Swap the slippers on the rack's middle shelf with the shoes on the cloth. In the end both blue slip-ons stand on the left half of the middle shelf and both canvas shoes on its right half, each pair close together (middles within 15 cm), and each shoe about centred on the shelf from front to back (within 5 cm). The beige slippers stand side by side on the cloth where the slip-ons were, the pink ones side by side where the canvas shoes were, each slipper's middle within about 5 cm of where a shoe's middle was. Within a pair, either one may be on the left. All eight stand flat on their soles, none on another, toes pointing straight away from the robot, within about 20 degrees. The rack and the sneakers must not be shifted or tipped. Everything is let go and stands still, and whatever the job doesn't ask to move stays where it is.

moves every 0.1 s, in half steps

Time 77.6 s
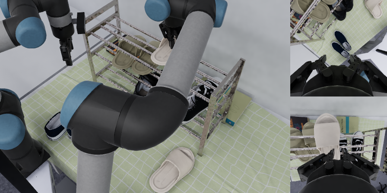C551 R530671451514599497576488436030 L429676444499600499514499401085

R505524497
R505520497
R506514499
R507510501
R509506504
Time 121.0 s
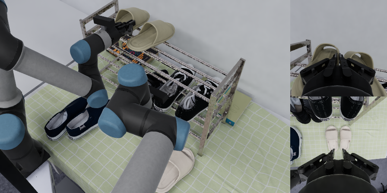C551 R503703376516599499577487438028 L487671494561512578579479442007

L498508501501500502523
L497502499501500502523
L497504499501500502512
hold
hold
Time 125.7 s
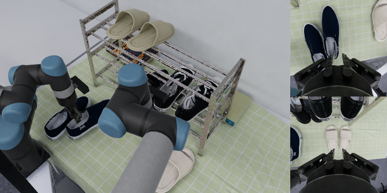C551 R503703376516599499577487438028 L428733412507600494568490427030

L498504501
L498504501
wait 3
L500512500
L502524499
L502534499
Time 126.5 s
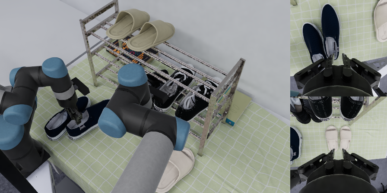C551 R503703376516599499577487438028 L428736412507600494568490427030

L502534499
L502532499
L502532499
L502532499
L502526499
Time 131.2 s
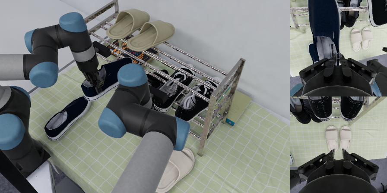C551 R503703376516599499577487438028 L457698425516598489568481429010

L583522620506500499490
L554520589
L526510543
L506502513
hold
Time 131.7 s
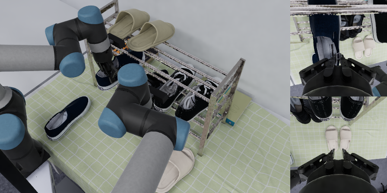C551 R503703376516599499577487438028 L466702439516598491568483429010

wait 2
L509498509
L516500519
L522500527
L518502522
L518500522
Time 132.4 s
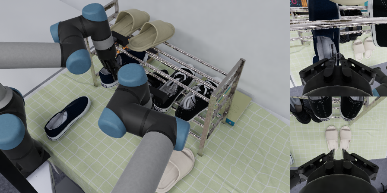C551 R503703376516599499577487438028 L469702443516598492568483429010

L518500522
L522500527
L522500527
L522500527
L522500525
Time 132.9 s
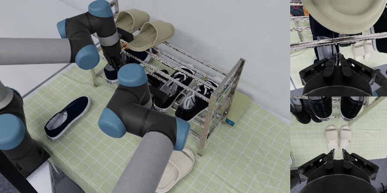C551 R503703376516599499577487438028 L474702449516598492568483429010

L517500521
L515502517
L513502518
L511502512500500500514
L505500506500500500514
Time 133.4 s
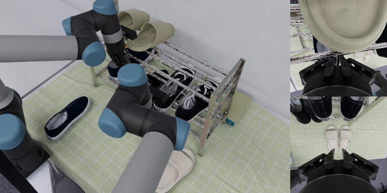C551 R503703376516599499577487438028 L477702452516598492568483429014

L501500502500500500514
L500500500500500500506
hold
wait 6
L493456490
L486412480
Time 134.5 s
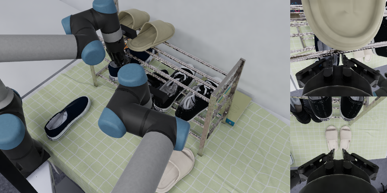C551 R503703376516599499577487438028 L476698452516598491568483429024

L494382496506496504500
L507388519513494507500
L525400546516492510506
L532412555515494508506
L540420567516494505506
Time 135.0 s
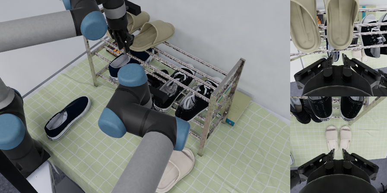C551 R503703376516599499577487438028 L480674459511599502572493431030

L541422573516494505500
L544426579516494505500
L545428580515494508500
L545432580516494505500
L546432582516494505500
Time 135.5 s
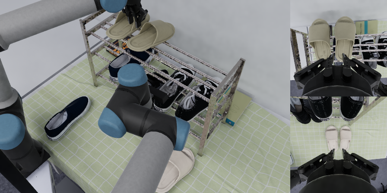C551 R503703376516599499577487438028 L491657476507599515575505434030

L529460553511496504500
L512484523
L496504502
hold
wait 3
L499512503
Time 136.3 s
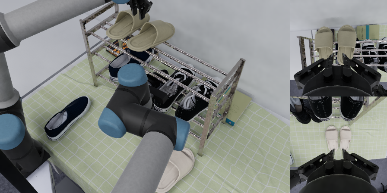C551 R503703376516599499577487438028 L493653481505598518575508435030

L503524505500502500500
L504530507
L504530507
L504532507500502500500
L505534506
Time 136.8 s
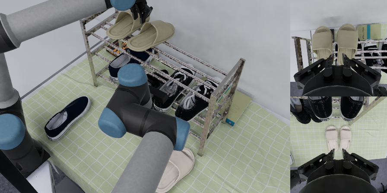C551 R503703376516599499577487438028 L494660482505598519575509434030

L506534508498504501500
L505528506
L503528505
L503530505
L504536507
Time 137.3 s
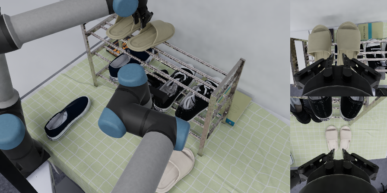C551 R503703376516599499577487438028 L495666484505598518574508433030

L504536507
L503536505
L502524504
L504524503
L504526504
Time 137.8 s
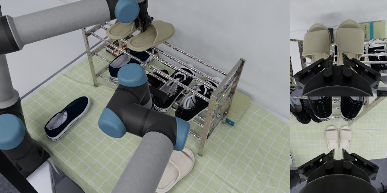C551 R503703376516599499577487438028 L495672485505598518574508433030

L505528506
L506520508
L505512506500500500470
L502506504500500500470
L501502502499500498471
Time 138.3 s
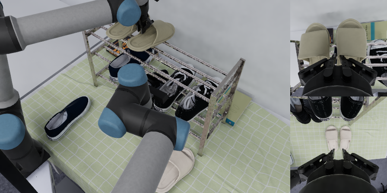C551 R503703376516599499577487438028 L496675486505598518574508433011

L500502500499500498485
L500502500500500500493
L500502500500500500493
L500502500500500500493
hold
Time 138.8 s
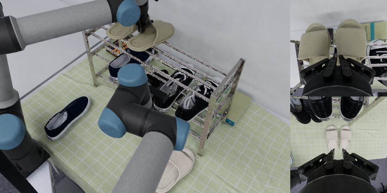C551 R503703376516599499577487438028 L496675486506598518574508433007

hold
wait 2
L502490499
L502480499
L496446493
L491418487
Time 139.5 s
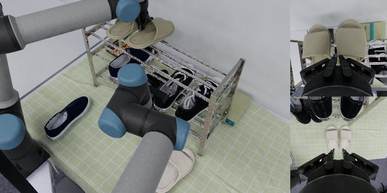C551 R503703376516599499577487438028 L495670486505598518574508433007

L494434487
L499468494
L502496499
L502494499
L502494499
L502494499
L502496499
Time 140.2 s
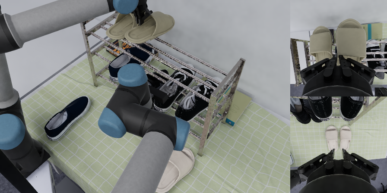C551 R503703376516599499577487438028 L495664485506598518574508433007

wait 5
L496498488
L488494454
L474490408
L457490365
L432496335497500499493
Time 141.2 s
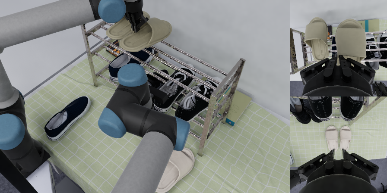C551 R503703376516599499577487438028 L489661467506598518574508433007

L409508320
L385524316
L368544327497500499493
L355566347
L353586373
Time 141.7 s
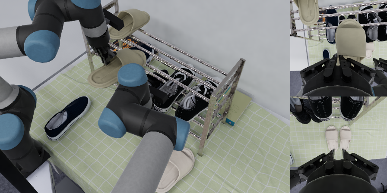C551 R503703376516599499577487438028 L461670428508598516574505433007

L358602397
L372608424500498500493
L392608445
L415598465
L439580477
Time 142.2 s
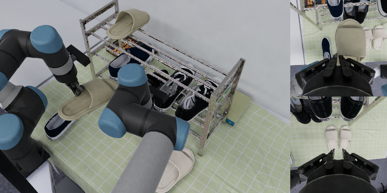C551 R503703376516599499577487438028 L437691413508598516575505434007

L463552489
L482526496
L494510501
L498506501
L498506501
L498506501
L498506501
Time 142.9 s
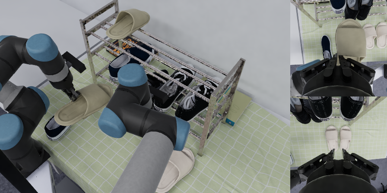C551 R503703376516599499577487438028 L433697411508598516575505434007

hold
hold
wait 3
L503506501
L513522503
L524544508
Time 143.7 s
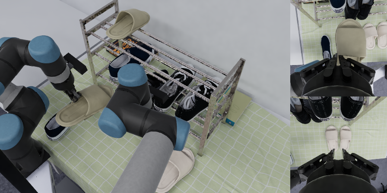C551 R503703376516599499577487438028 L434700412508598516575505434007

L532570515
L534590523
L529606530502498499493
L519616538
L504622543
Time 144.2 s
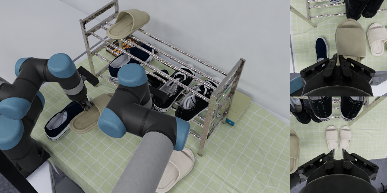C551 R503703376516599499577487438028 L440722418508598517575505434007

L489622546
L473616545503498501493
L463604541
L456588538
L457570531
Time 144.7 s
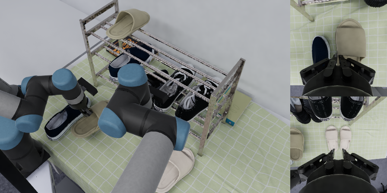C551 R503703376516599499577487438028 L433746428507598519576507435007

L463552521
L476530510
L490512503
hold
hold
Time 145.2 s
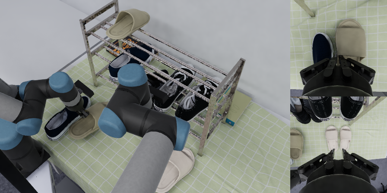C551 R503703376516599499577487438028 L429752430507598519576507435007

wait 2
L500508500
L500514500
L500520500
L500518500
L500512500501500502521
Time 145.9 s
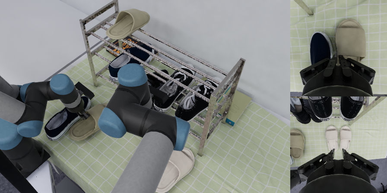C551 R503703376516599499577487438028 L429755430507598519576507435007

L500504500501500502521
L500500500500500500521
L502500499500500500511
hold
hold
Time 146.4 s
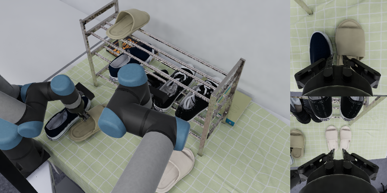C551 R503703376516599499577487438028 L429755430507598519576507435028

hold
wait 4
L498452492
L494406483
L488414477496498502500
L481460476495498507500
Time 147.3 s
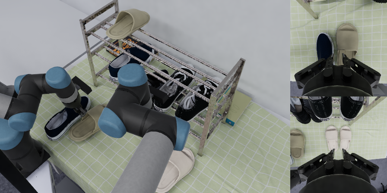C551 R503703376516599499577487438028 L427743427505598518576508435028

L478492475492496511500
L478490475492498511500
L478490475492496511500
L485492483495498507500
L485492483495498507500
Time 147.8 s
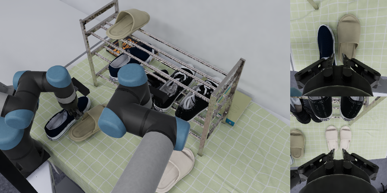C551 R503703376516599499577487438028 L423742422497599513577510437028

L484492481493498508500
L479490477492498511500
L479490477492496511500
L480490479494496510500
L483490479493496508500
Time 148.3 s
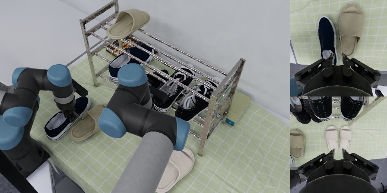C551 R503703376516599499577487438028 L418740418489599507577513438028

L488492486496500504500
L490492489497498504500
L488492490
L487490488498496505500
L487492488
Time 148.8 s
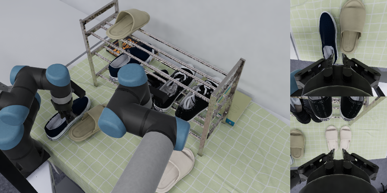C551 R503703376516599499577487438028 L415738415485599505578515439028

L490492489498498505500
L491494491
L491494491499498503500
L492496493499498503500
L492496493
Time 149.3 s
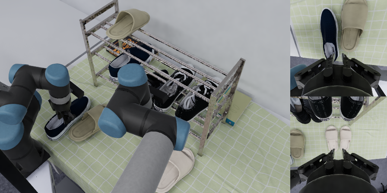C551 R503703376516599499577487438028 L413736414483598504578516440028

L493496495499498503500
L493496495
L495496494499498503500
L495496494
L496496496
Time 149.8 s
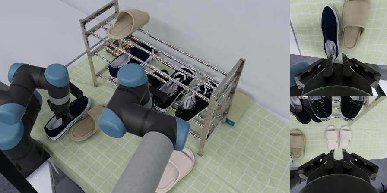C551 R503703376516599499577487438028 L412736413481598504579517441028

L496496496498498501500
L496496496
L496498496
L496498496
L496498496499500503500
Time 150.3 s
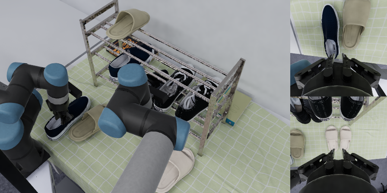C551 R503703376516599499577487438028 L411735412481598503579517441028

L496498496
L496498496
L496496496499498503500
L496496496
L496498497
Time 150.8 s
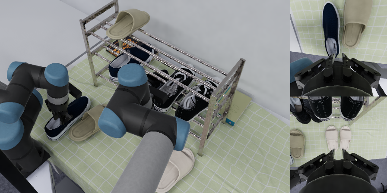C551 R503703376516599499577487438028 L410734411479598502579519442028

hold
hold
hold
L497512499
L494524501
L492532502
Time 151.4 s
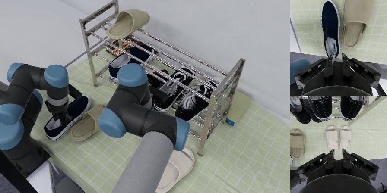C551 R503703376516599499577487438028 L410737411479598502579518442028

L490534503
L492534502
L490534503
L490532503
L490528503
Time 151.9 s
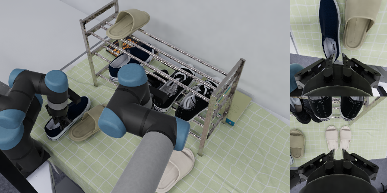C551 R503703376516599499577487438028 L408744412479598502579518442028

L492528502
L492530502
L489534501
L489534501
L490534503
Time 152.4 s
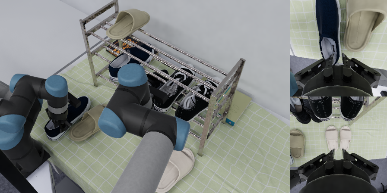C551 R503703376516599499577487438028 L406750412479598502579518442028

L494524501
L494518501
L496516500
L494520501
L494518501
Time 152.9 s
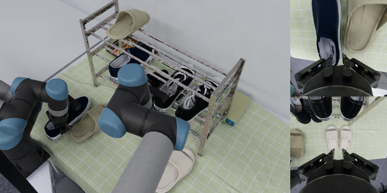C551 R503703376516599499577487438028 L406754412479598502579518442028

L496512502500500500472
L498506501500500500472
L498504501500500500473
L496502500500500500487
L496502502500500500490
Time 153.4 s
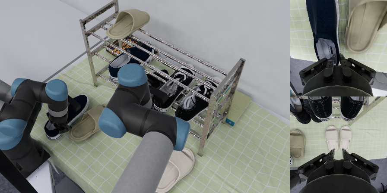C551 R503703376516599499577487438028 L405755412479598502579518442010

L498502501501500502490
L498502501501500502490
hold
hold
hold
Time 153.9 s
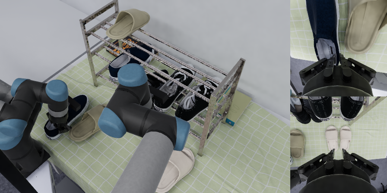C551 R503703376516599499577487438028 L405755412479598502579519442010

hold
L500476500
L500450500
L510412506495504494490
L518394513489506488490
L530382525487506484490
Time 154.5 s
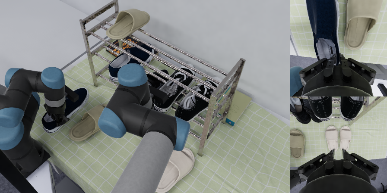C551 R503703376516599499577487438028 L407740413482598499578513439010

L537384528491506487490
L543388537493506490490
L544390538494504492490
L546392542495502494490
L546392542496504493490
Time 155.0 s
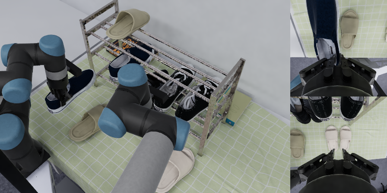C551 R503703376516599499577487438028 L416715422489599494577505436010

L548394545496504493490
L550394546496504493490
L533432530
L515470512
hold
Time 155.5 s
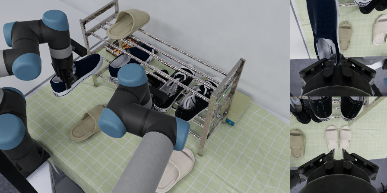C551 R503703376516599499577487438028 L423700429492599492576501435010

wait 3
L512496510
L539490537503500501490
L571490574503500505490
L593498605504500507490
L599512620503502510490
